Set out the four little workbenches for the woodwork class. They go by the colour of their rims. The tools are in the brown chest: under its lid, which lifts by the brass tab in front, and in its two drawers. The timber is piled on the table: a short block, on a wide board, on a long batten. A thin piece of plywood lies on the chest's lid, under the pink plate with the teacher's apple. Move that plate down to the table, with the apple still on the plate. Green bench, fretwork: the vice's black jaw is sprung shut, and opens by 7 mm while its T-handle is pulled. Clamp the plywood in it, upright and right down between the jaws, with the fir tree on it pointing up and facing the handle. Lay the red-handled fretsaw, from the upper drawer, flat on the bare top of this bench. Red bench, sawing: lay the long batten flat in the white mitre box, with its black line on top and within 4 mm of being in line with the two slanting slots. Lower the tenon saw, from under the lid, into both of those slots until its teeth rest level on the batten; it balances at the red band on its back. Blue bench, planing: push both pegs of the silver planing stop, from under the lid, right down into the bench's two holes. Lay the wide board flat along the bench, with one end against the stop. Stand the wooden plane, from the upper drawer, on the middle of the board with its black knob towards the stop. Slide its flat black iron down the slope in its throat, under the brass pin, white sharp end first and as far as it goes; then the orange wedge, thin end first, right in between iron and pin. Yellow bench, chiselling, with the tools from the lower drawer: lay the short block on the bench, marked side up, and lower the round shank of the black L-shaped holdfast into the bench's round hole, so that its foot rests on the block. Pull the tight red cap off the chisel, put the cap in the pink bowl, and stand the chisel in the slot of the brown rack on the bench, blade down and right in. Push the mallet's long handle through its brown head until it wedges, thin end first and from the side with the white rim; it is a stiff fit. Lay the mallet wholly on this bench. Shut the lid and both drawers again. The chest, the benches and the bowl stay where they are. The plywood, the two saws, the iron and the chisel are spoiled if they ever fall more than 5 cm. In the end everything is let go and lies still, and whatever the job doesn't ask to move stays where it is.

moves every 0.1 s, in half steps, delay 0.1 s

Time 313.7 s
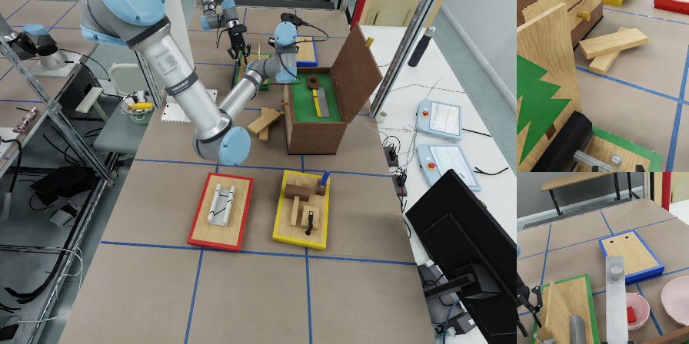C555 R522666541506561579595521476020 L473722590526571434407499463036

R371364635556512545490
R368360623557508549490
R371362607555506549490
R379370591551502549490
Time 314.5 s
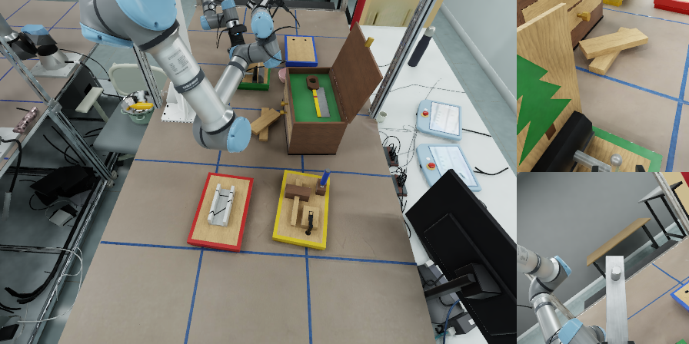C555 R495636567496523597578561488020 L473722590526571434407499463036

R463460518513498515490
R476478509509498510490
R486488505504500506490
R492494502
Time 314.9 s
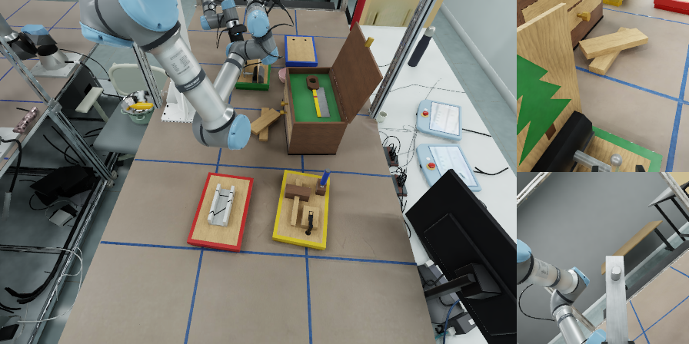C555 R490630570494516598573568493020 L473722590526571434407499463036

R496498502
hold
hold
hold
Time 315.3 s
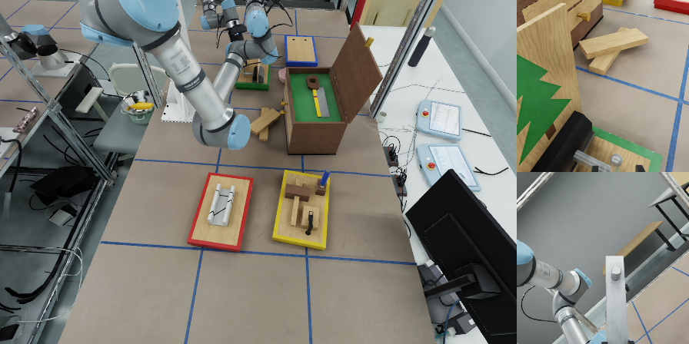C555 R489629570494515599572569494020 L473722590526571434407499463036

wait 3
L504492494496498500500
L513466477484494501500
L524426453466488502500
L538376428444480505500
L551324409424474510500
L559276405405470515500
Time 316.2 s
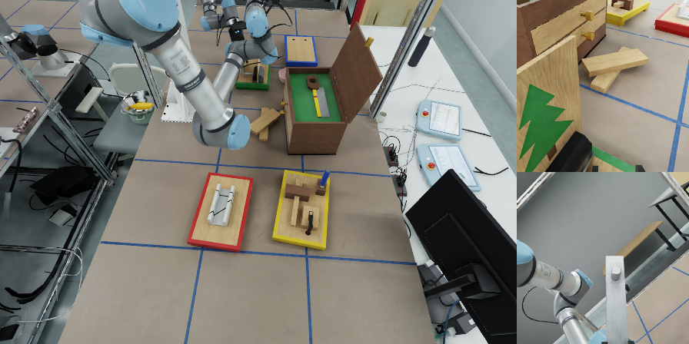C555 R489629570494515599572569494020 L475715585528562427409494460036

L563236413387470520500
L549286437409478517500
L546268458401482521500
L543256482395486524500
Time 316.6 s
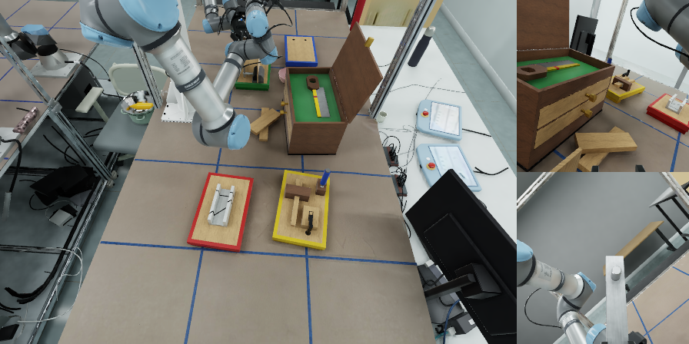C555 R489629570494515599572569494020 L482687574535531411415470456036

L540236504385490528500
L531290510407494521500
L526294531405500523500
L520310545409504521500
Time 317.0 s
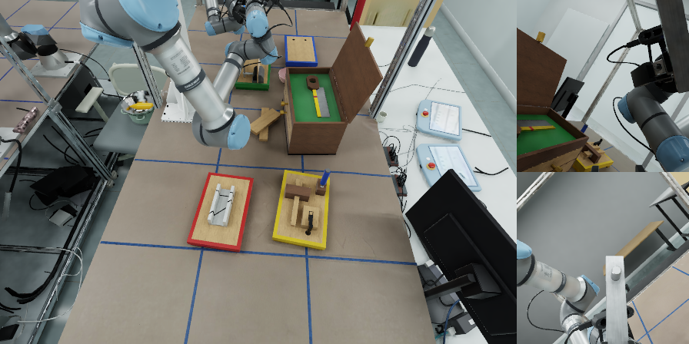C555 R489630570494515599572569494020 L487659573538495408421446471036

L517320555411508521500
L513342559419508518500
L509380552437508513500
L506422536458506510500
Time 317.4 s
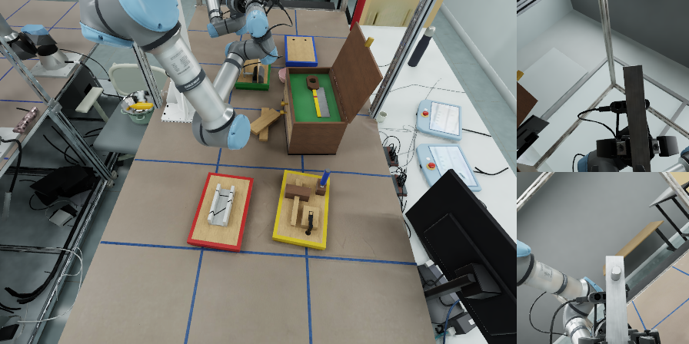C555 R489630570494515599572569494020 L489637578537466414426433494036

L503454522476504505500
L503476512488502503500
L502488506494502500500
L502494504
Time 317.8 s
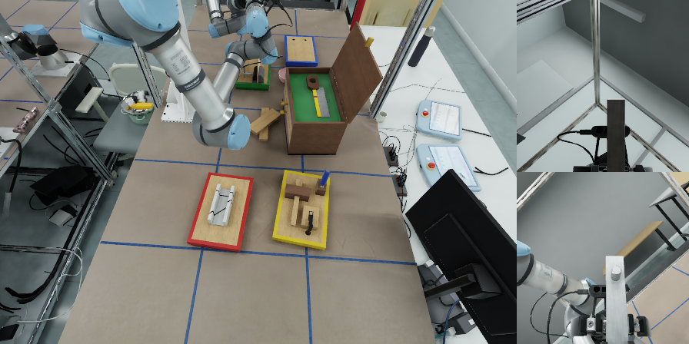C555 R489630570494515599572569494020 L489630582537456418428431505036

L502496502
hold
hold
hold
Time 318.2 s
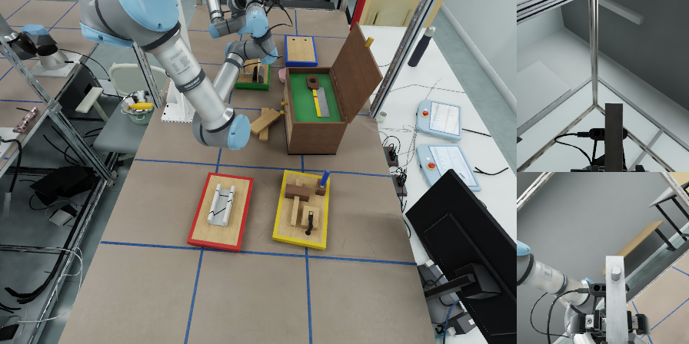C555 R489630570494515599572569494020 L489629582536455419428431506036

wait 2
L502498492
L503496486
L503496484
L505494482500502500500
L505494482
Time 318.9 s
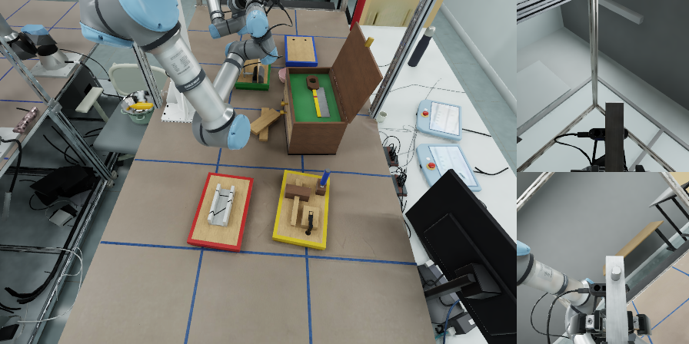C555 R489630570494515599572569494020 L490629581536455419428431506036

L507492482
L507492482
L505494484
L505494486
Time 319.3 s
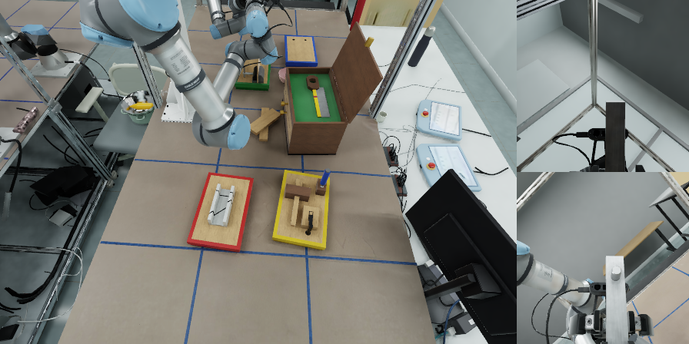C555 R489630570494515599572569494020 L490628579536455418428431507036

L505494488
L505494488
L505494488
L503494490
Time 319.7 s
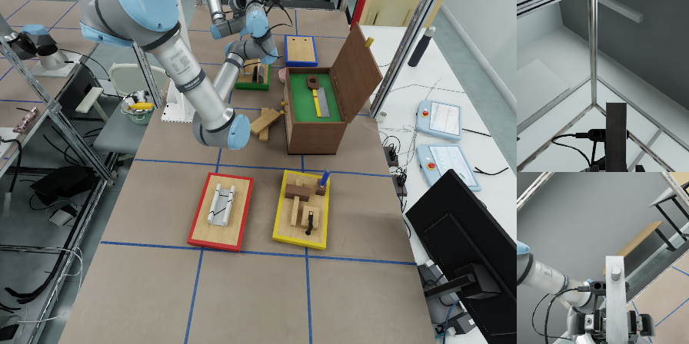C555 R489630570494515599572569494020 L491628577536455418428431507036

L503494490
L504494492
L504494492
L504496494
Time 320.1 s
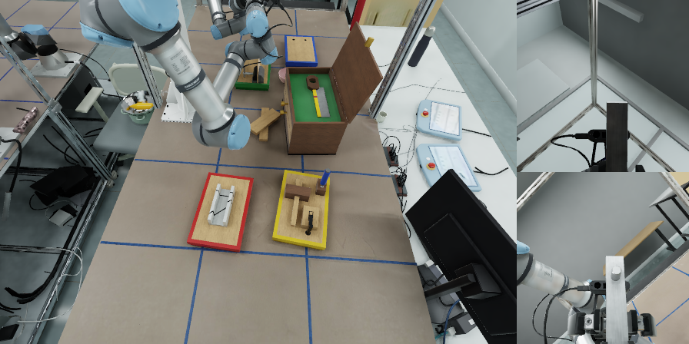C555 R489630570494515599572569494020 L492627576536455418428431507036

L502496494
L502496494
L502496494
L502496494
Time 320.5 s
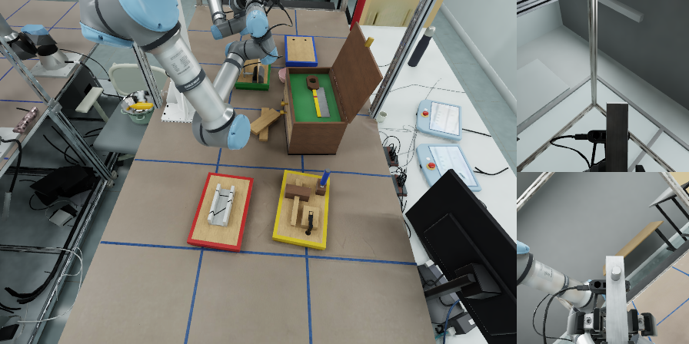C555 R489630570494515599572569494020 L492627575536455418428431507036

L504496492
L504496492
L504496492
L504496494
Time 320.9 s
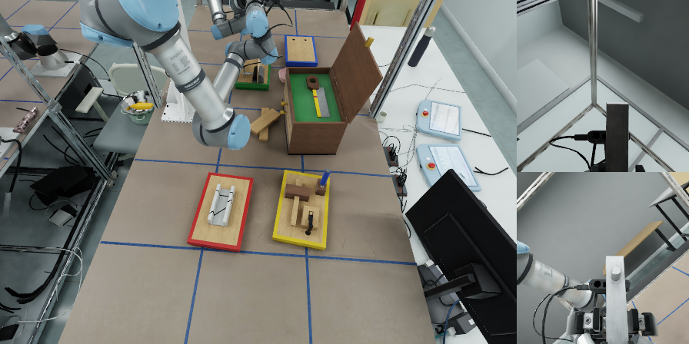C555 R489630570494515599572569494020 L492626574536455418428431507036

L502496494
L502498496500500500464
L500498498500500500464
L500498498500500500464
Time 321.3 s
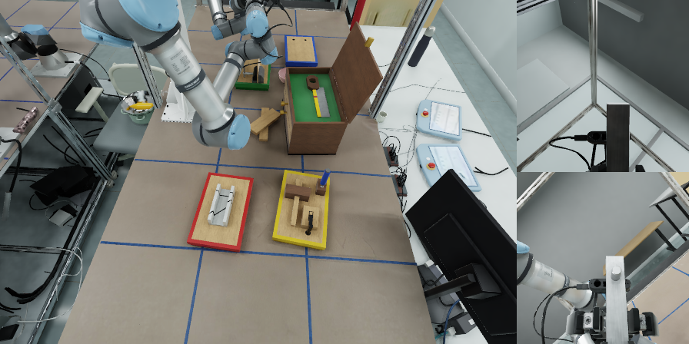C555 R489630570494515599572569494020 L493626574536455418428431507036

hold
L500500500500500500478
L500500500500500500480
L500500500500500500480
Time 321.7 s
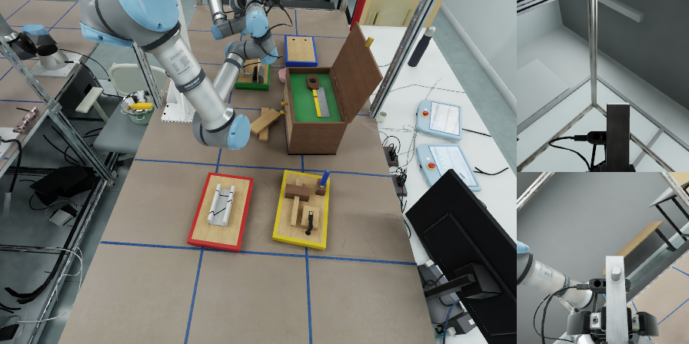C555 R489629570494515599572569494020 L493626574536455418428431507020

L500500500500500500480
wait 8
R500500500500500500521
R500500500500500500521
R500500500500500500521
R500500500500500500521
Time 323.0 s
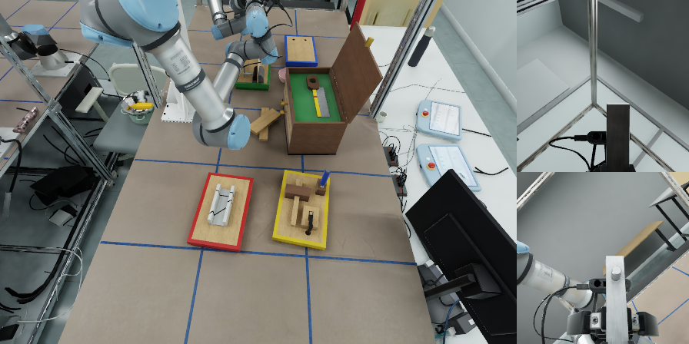C555 R489629570494515599572569494023 L493626574536455418428431507020

R500500500500500500514
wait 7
R500498492
R501496484
R501496484
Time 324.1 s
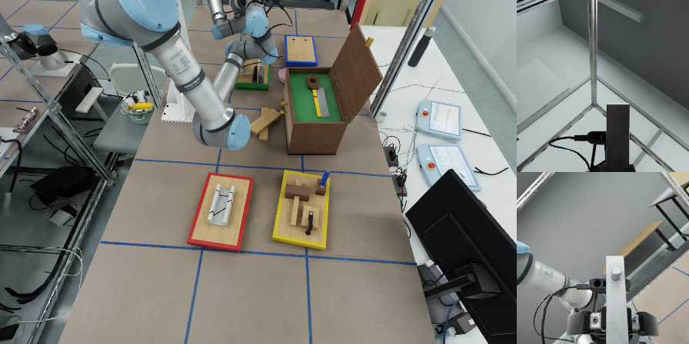C555 R489629570494515599572569494040 L493626574536455418428431507020

R503498478
R503498478
R503498476
R501498476
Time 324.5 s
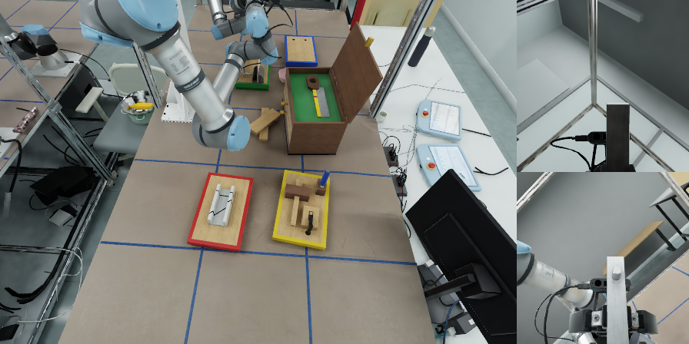C555 R489629568493515599572569494040 L493626574536455418428431507020

R501498480
R501498482
R501498484
R501498484
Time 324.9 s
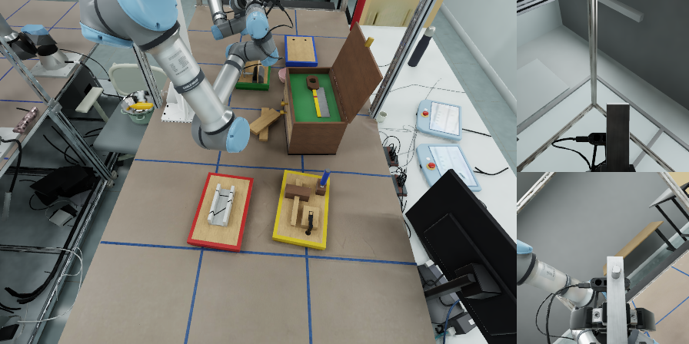C555 R489629565493515599572569494041 L493626574536455418428431507020

R503498484
R503498484
R503500486
R501500488
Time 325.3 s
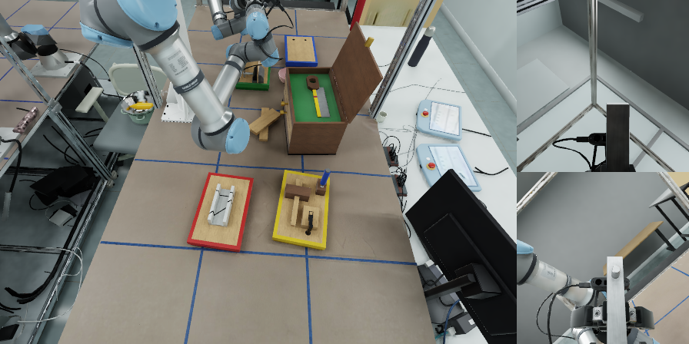C555 R489628564493515599572569494041 L493626574536455418428431507020

R501500488
R501500490
R501500490
R501500490
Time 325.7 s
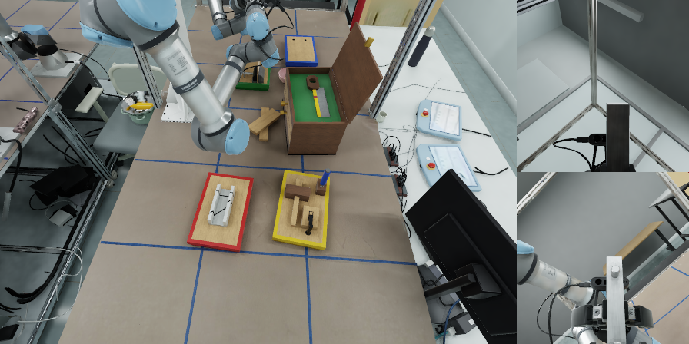C555 R489628563493515599572569494041 L493626574536455418428431507020

R501500490
R501498490
R501498490
R501498490
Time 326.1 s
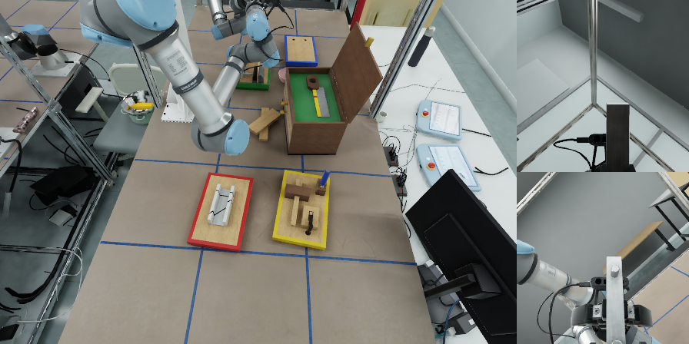C555 R489628562493515599572569494041 L493626574536455418428431507020

R501500490
R501500490
R502500492
R502500494
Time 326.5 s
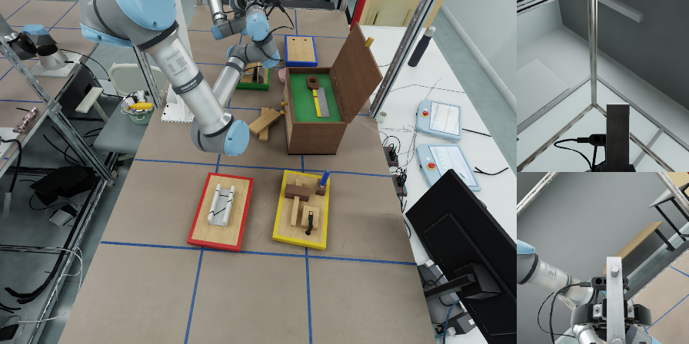C555 R489628561493515599572569494040 L493626574536455418428431507020

R502500494
R502500496500500500522
R500500496500500500522
R500500498500500500522
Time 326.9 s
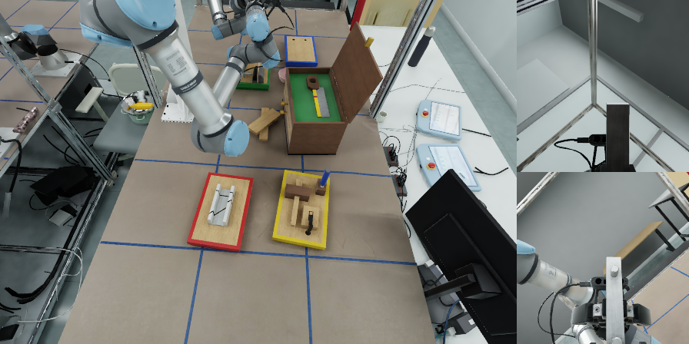C555 R489628560494515599572569494040 L493626574536455418428431507020

R500500500500500500522
R500500500500500500508
hold
hold
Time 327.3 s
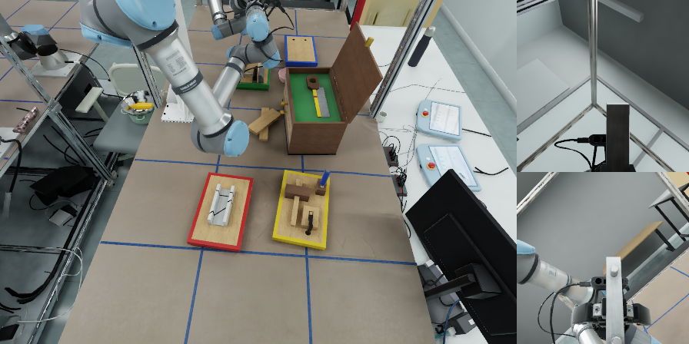C555 R489628560494515599572569494062 L493626574536455418428431507020

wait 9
L506504502506500498490
L520518509525498489490
L545544526551496481490
L575576554581492474490
L603606593605486474490
L623630638617482482490
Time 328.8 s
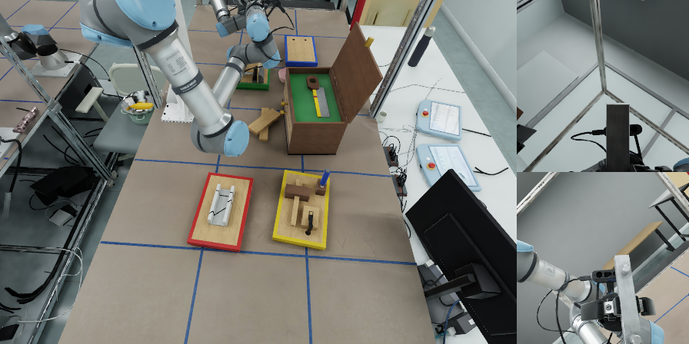C555 R489628560494515599572569494062 L497630576534468412423436494020

L627638676618478494490
L598608649588480499490
L582592652575480508490
L557568623553484509490
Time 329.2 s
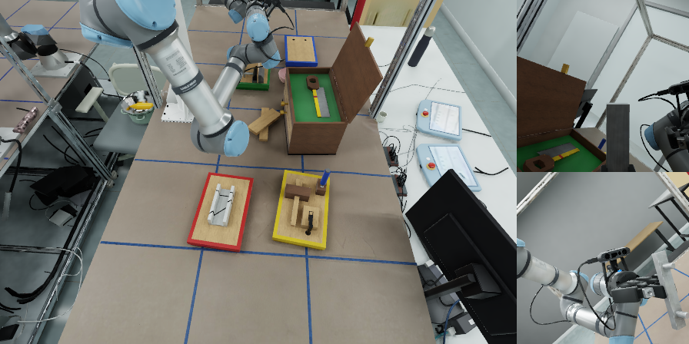C555 R489628560494515599572569494062 L511645593540508409422452461020

L537544588534488508490
L521526557522492505490
L512514531512496503490
L505506516506498502490
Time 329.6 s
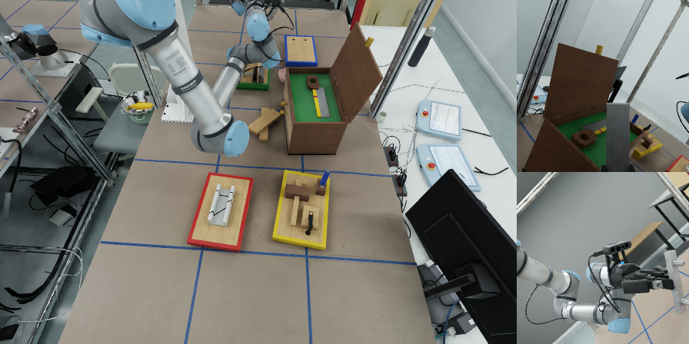C555 R489628560494515599572569494062 L517652604545525414426457449020

L502502508
hold
hold
hold
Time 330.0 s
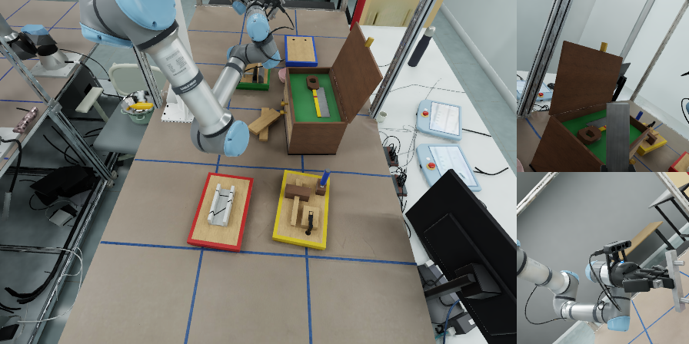C555 R489628560494515599572569494062 L517652606545527415426457447020

L506506502502498500490
L520526507508496502490
L545558516518492503490
L574596532530488508490
L603636551543482512490
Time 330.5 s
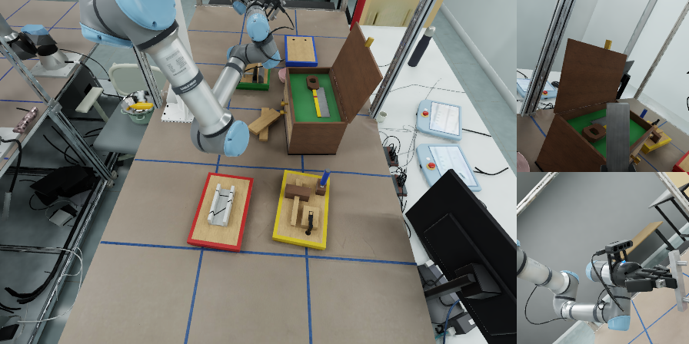C555 R489628560494515599572569494062 L519655607546530417427459445020

L628668575555478519490
L646696604563474525490
L617656590551478521490
L622666612556476527490
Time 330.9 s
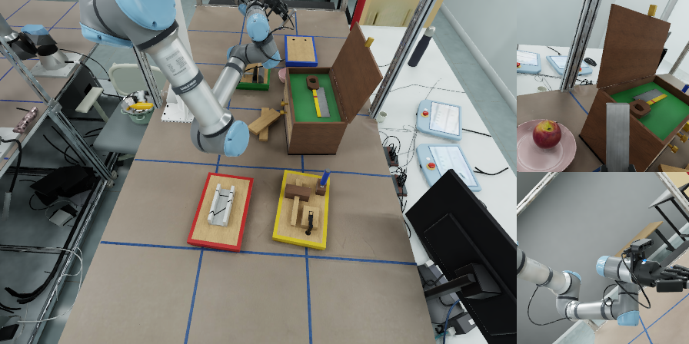C555 R489628560494515599572569494062 L533674615550550429435467431020

L623674638558472533490
L598638615546478528490
L602650643550474535490
L599654667552470541490
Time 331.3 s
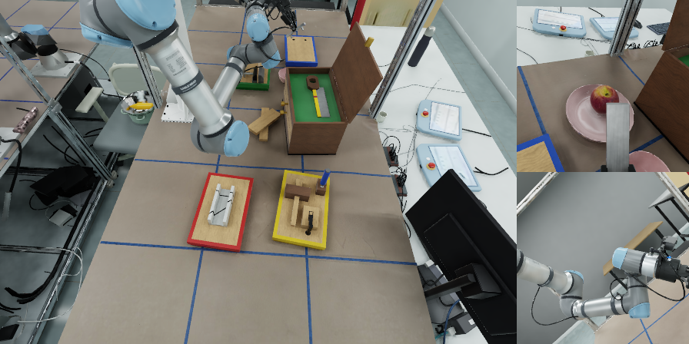C555 R489628560494515599572569494062 L547693629550570448446477419020

L599660697555466551490
L575626662544472542490
L563618675540468546490
L550606680537466550490
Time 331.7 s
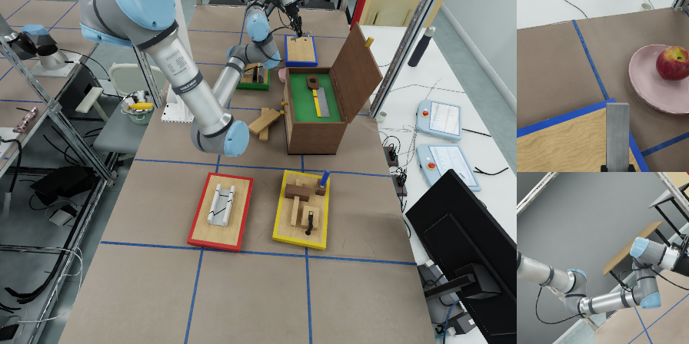C555 R489628560494515599572569494062 L559711650541587470460487409020

L540598690535462554490
L528588693531460558490
L516572681527458557490
L504554660521460553490
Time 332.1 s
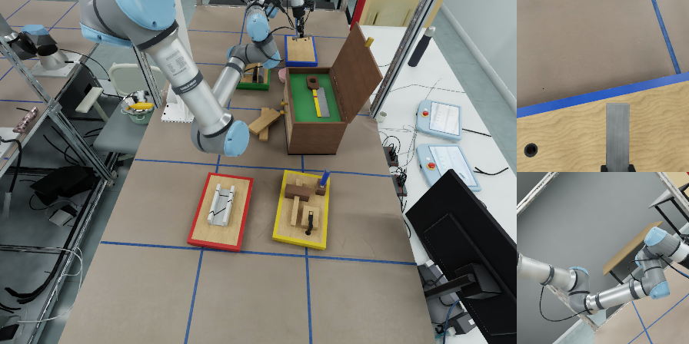C555 R489628560494515599572569494062 L564723672523597489477495403020

L497538634516464545490
L494526604510470538490
L494516574507478526490
L496510546503486516490
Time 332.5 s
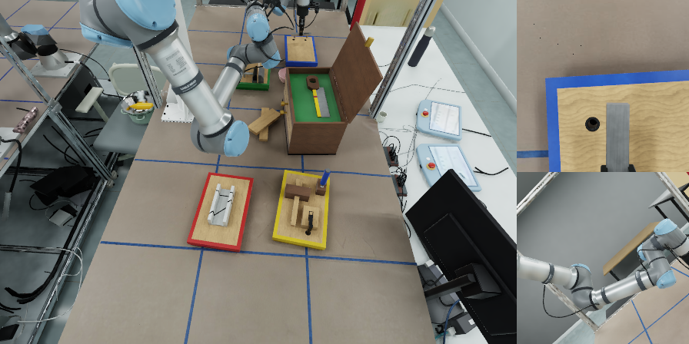C555 R489628560494515599572569494062 L564729689505600499493499400020

L499506524503492510490
L501502512
L502502504
hold
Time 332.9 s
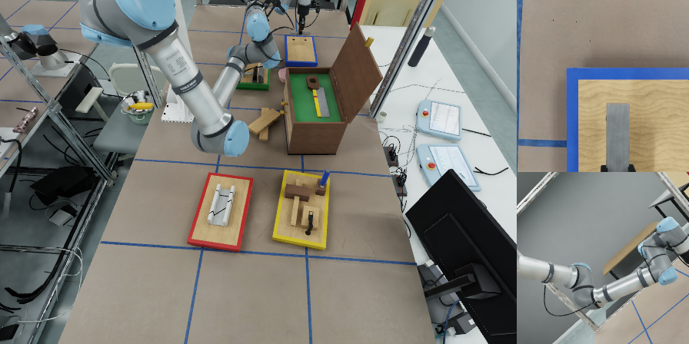C555 R489628560494515599572569494062 L563729693499600500497500400020

hold
hold
hold
hold
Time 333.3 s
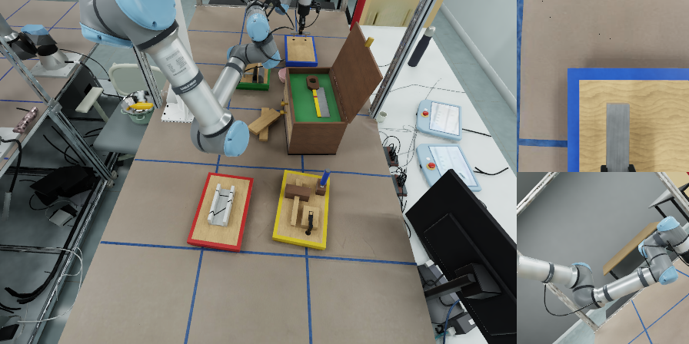C555 R489628560494515599572569494062 L564729694499600500498500400020

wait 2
L498506500
L498510500
L498514500
L498518500
L498516500
L498514500
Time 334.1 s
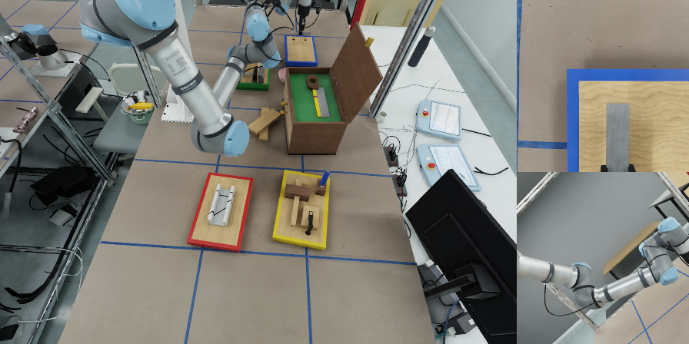C555 R489628560494515599572569494062 L564731694499600500497500400020

L498514498502500498490
L498512498
L498512498
L496512500
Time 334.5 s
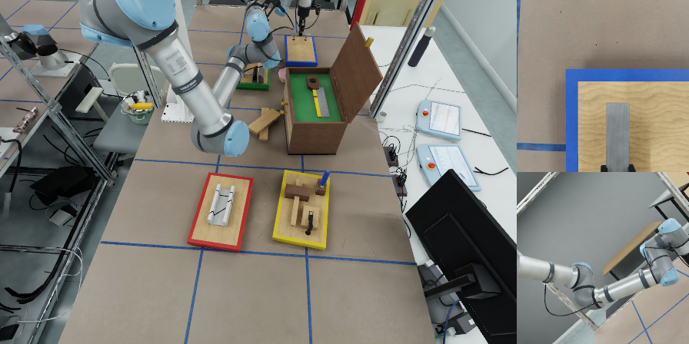C555 R489628560494515599572569494062 L564732694500600501497501400020

L496512500
L496512500
L496512500
L496512500
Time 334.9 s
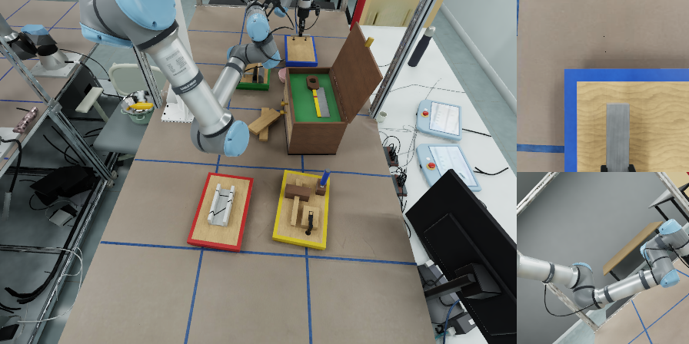C555 R489628560494515599572569494062 L564733693500600501497501400020

L496512500
L498510500
L498510500
L498508500
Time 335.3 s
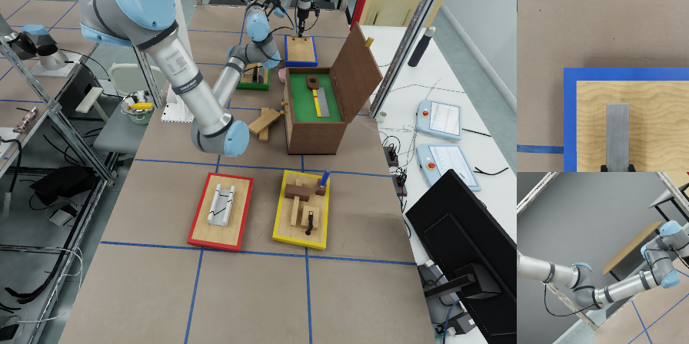C555 R489628560494515599572569494062 L564734694500600501497501400020

L498508500
L498508498
L498508498
L498508498
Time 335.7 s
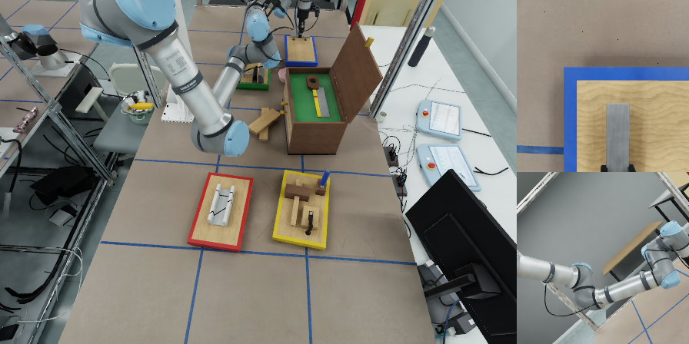C555 R489628560494515599572569494062 L564735694500600501497501400020

L498508500
L498506500
L498504500
hold
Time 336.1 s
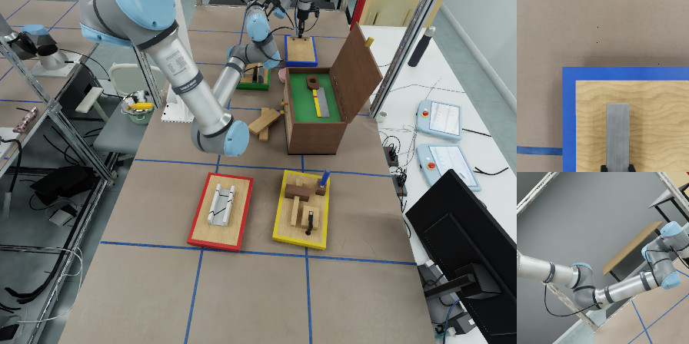C555 R489628560494515599572569494062 L563736694500600501497501400020

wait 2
L498504500
L500506500
L500508500
L500508500
L500510500
L500508500
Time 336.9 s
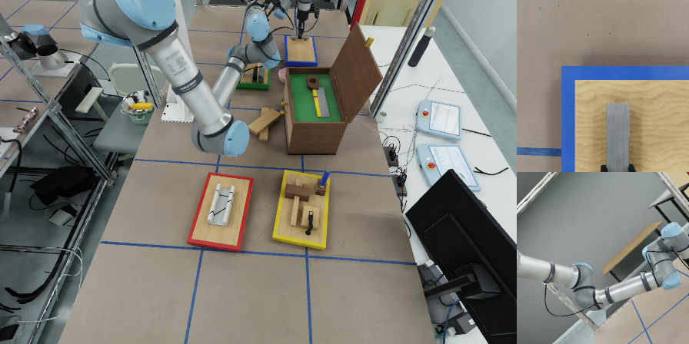C555 R489628560494515599572569494062 L563737694500600501497501400020

L500508500
L500506500
L500506500
L500506500
